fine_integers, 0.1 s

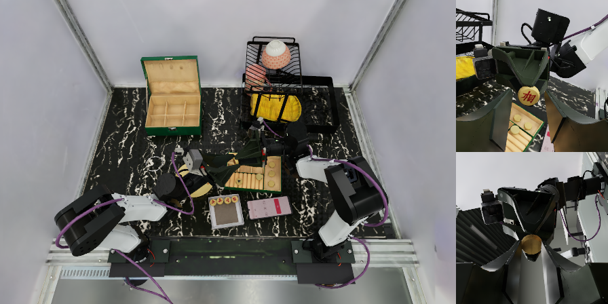R 233 -27 233, -11 99 1, -23 -2 -97, 25. L 221 -8 240, 49 -81 33, -87 -44 20, 40. Camera -163 -6 950, 51 1 -86, 0 -100 -1
23306,-2718,23302,-15634,939,2754,2451,22119,-808,23959,13004,-5600,16173,3955

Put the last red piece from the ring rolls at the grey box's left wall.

23379,-2685,23283,-15629,964,2698,1428,22119,-808,23959,13004,-5600,16173,1604
